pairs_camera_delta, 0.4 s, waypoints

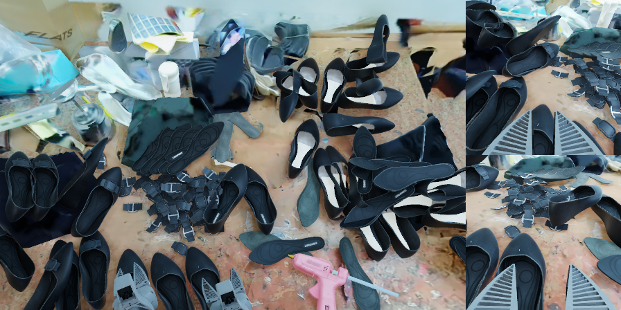R -39 349 1190, -24 -28 93, 94 -31 15, 75. L -281 315 1137, -32 -30 90, 91 -35 21, 30. Camera 1277, 1 -49 -87

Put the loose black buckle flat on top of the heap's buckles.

R: position x=-17 y=-86 z=+56 rotation rx=+4.4 ry=+6.4 rz=+15.9 grip=+9 | L: position x=+0 y=+0 z=+0 rotation rx=+0.0 ry=+0.1 rz=+0.0 grip=+1
